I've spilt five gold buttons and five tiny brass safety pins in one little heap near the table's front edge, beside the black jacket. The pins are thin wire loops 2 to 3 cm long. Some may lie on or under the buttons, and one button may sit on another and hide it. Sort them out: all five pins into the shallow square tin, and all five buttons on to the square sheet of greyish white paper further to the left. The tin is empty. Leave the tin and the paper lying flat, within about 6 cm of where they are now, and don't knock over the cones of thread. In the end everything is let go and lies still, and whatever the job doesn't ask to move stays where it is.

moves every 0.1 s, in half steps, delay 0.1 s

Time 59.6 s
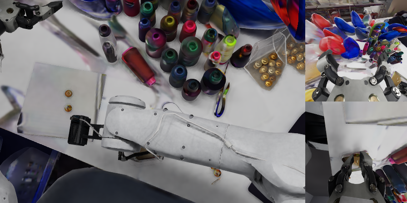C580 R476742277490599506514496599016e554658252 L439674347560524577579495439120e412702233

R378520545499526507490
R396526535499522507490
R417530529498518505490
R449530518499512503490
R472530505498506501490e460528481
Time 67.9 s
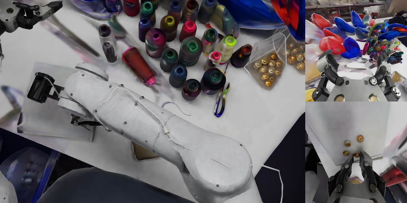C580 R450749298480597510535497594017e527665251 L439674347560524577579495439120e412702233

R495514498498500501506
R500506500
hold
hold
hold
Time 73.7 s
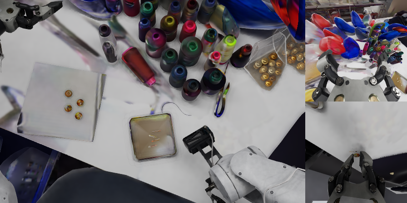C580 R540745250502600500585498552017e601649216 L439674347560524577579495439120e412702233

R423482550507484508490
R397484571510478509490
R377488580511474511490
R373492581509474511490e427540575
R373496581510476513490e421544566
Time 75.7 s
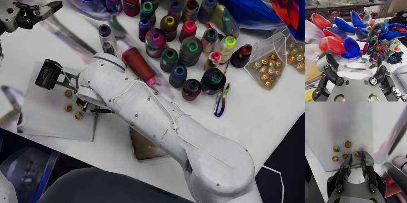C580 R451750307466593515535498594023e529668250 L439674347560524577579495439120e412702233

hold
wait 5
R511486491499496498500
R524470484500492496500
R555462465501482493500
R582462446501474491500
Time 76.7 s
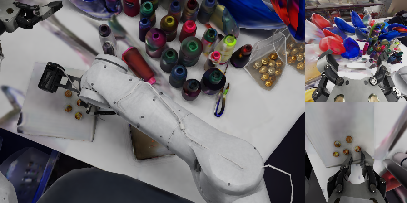C580 R455748304468594513531497595022e535667250 L439674347560524577579495439120e412702233

R604472432502470488487
R608476426504466488487e617492479
R612484425503464486492e610496469
R608484424502466488500
R609488424501468487500
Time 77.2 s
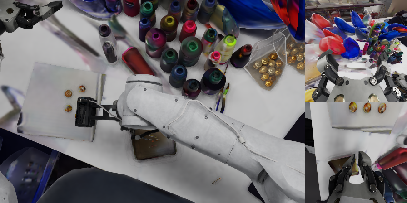C580 R481742287476597507503494600009e563664246 L439674347560524577579495439120e412702233

R614492424503466486500
R614496424503466486500
R613496422501466487500e583486439
R611498423501466487500e579488429
R609502422501468487500
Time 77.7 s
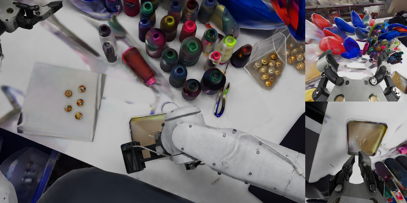C580 R510741268487599503471493596009e585658234 L439674347560524577579495439120e412702233

R607506423501468487500
R606506425501470487500
R590508434500474489500
R575510444501478491500
R550512463500486494500e520468470
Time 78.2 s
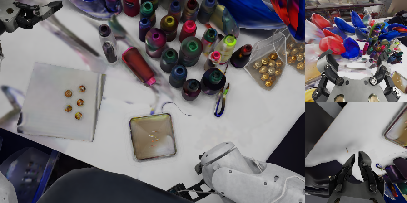C580 R536743251498600503446496584009e600654216 L439674347560524577579495439120e412702233

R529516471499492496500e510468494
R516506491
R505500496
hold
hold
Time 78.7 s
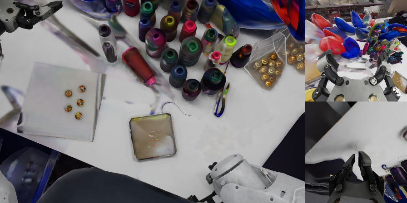C580 R541746246500600503442498581009e602650212 L439674347560524577579495439120e412702233

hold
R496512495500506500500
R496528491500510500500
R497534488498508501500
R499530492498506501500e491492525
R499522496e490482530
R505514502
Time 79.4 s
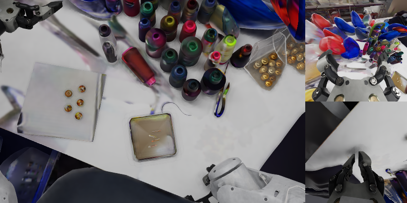C580 R540752244499600503447497585009e601651214 L439674347560524577579495439120e412702233

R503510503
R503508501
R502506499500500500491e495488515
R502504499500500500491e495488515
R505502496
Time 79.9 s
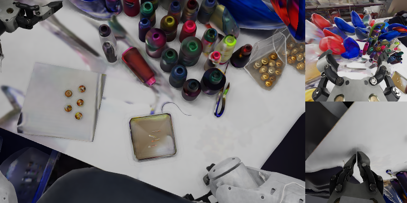C580 R540753245499600503447497585001e601649217 L439674347560524577579495439120e412702233

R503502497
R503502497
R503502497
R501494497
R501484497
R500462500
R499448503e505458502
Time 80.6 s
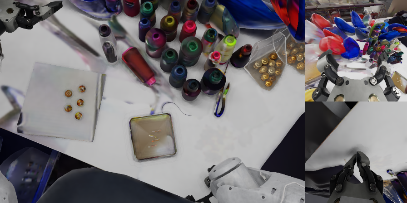C580 R541751244500600502447498585000e601647218 L439674347560524577579495439120e412702233

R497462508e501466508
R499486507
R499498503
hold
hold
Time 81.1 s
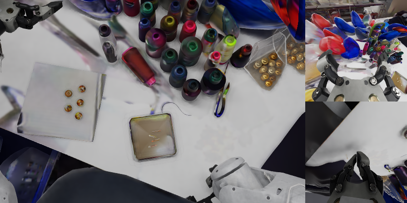C580 R540746245500600502447498585000e602642217 L439674347560524577579495439120e412702233

R499498503
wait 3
R516494496500500500514
R532490494500498500509
R555494487499500498506
R566498482e521468446
R553504483e514468464
R539508491
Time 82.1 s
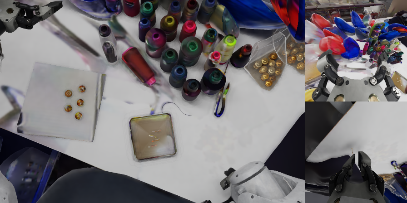C580 R552745242500600502446498584008e605638208 L439674347560524577579495439120e412702233

R520506496
R510504498
hold
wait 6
R499514496
R498528494
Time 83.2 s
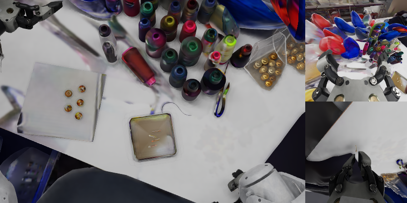C580 R554746242500600503447498585008e606637207 L439674347560524577579495439120e412702233

R499532492
R500530494e490496528
R499522496e490490530
R504514499
R502508499
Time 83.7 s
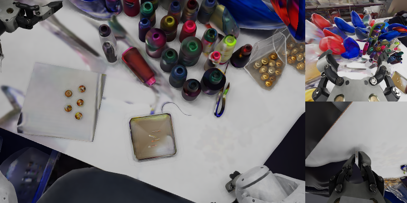C580 R554753241500600502447498585008e604637211 L439674347560524577579495439120e412702233

R500508500
R497504499500498500492e494492513
R499504498500498500492e496492510
R502502495
R502502495
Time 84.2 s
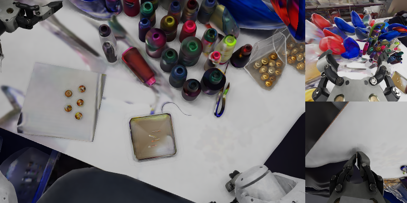C580 R554753241500600503446497584002e604637213 L439674347560524577579495439120e412702233

R502502495
R502494495
R502484495
R497464499
R498448501
R497464503e501468493
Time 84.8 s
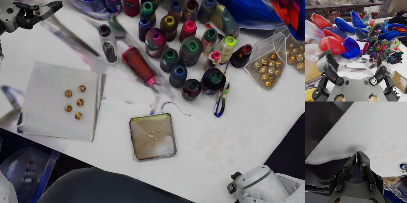C580 R554747240500600502446499584002e604634211 L439674347560524577579495439120e412702233

R497486503e498480505
R499498498
hold
hold
hold
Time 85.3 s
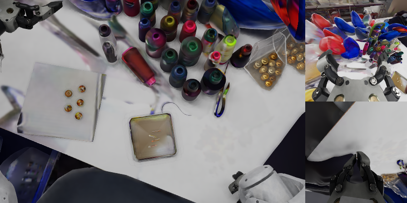C580 R554746241500600502446498584002e604631212 L439674347560524577579495439120e412702233

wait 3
R483492511501502502499
R468482522501506502499
R433480548502510499499
R406484566500512500499e445508604
R388490580501512502499
R385496583502514499499
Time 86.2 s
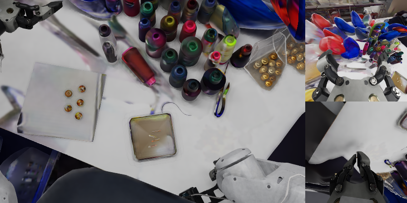C580 R539742250500600502454498589002e596632226 L439674347560524577579495439120e412702233

R382502582502514499499
R379506581503516501499e411548579
R383512579503516501499e409556564
R382518576501516502499
R401528566500514500499
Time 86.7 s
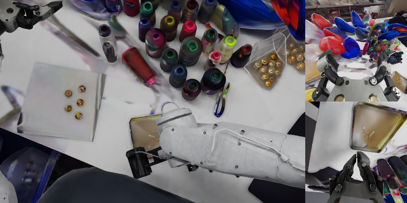C580 R508744272501600503469498595002e573642248 L439674347560524577579495439120e412702233

R420534554500512500499
R453534532500508500499e452546510
R474532517e475540502
R491524506498502501514
R496512501498502501508
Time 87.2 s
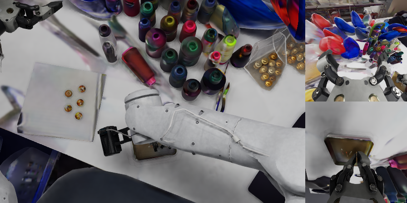C580 R497750279501600503474498597003e559650253 L439674347560524577579495439120e412702233

R501506502500500500505
hold
hold
hold
R501480497
R503456497
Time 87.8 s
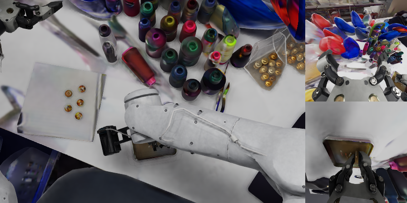C580 R497751279501600502474498597009e561649252 L439674347560524577579495439120e412702233

R513420490501500502540
R526398483503502501540
R532402478503500501538
R533412476503498501519e555452476
R526436483502500499508e537464481
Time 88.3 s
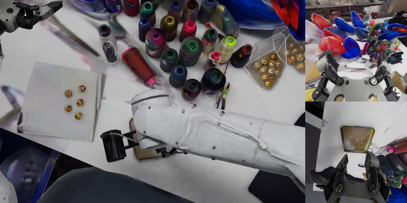C580 R502732274501600502475498597055e568639251 L439674347560524577579495439120e412702233

R511454491
R504476499
R501490502
hold
hold
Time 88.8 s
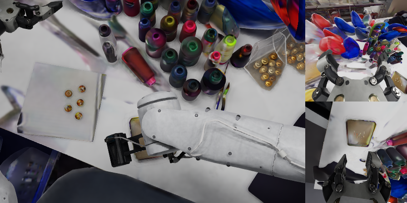C580 R504724272501600503475498597059e573634248 L439674347560524577579495439120e412702233

hold
hold
hold
hold
hold
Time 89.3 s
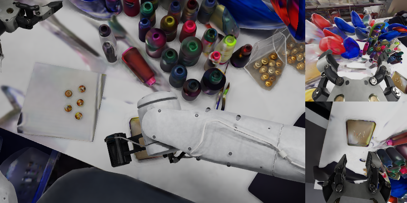C580 R504724272501600503475498597059e573634248 L439674347560524577579495439120e412702233

hold
hold
hold
hold
hold
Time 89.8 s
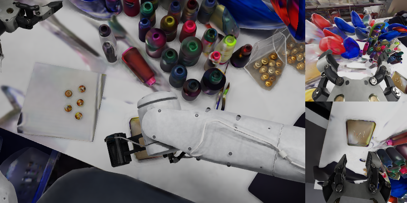C580 R504724272501600503475498597059e573634248 L439674347560524577579495439120e412702233

done
